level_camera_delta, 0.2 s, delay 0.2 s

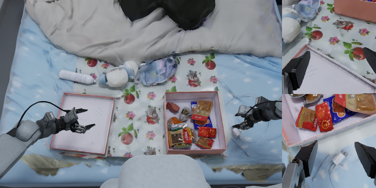R 440 1154 361, -33 94 11, 34 1 94, 59. L -243 1123 369, 67 63 40, 51 1 -86, 77. Camera 1365, -1 92 40, 100 1 0

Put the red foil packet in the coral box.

R499498502500500500500 L500500500500500500501
